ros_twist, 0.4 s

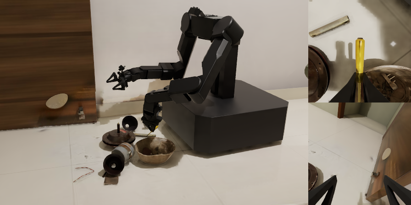R 516 -275 294, 95 15 -28, 24 -91 33, 79. L 375 86 120, -16 -30 -94, -66 74 -13, 11. Camera 960 1679 902, -33 -88 -34, -94 35 0

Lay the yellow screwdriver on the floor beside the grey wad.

right_twist: {linear: {x: 0.000, y: 0.000, z: 0.000}, angular: {x: 0.00, y: 0.00, z: 0.00}}
right_gripper: {position: 0.080}
left_twist: {linear: {x: -0.052, y: -0.162, z: -0.011}, angular: {x: -0.21, y: -0.12, z: -0.87}}
left_gripper: {position: 0.000}
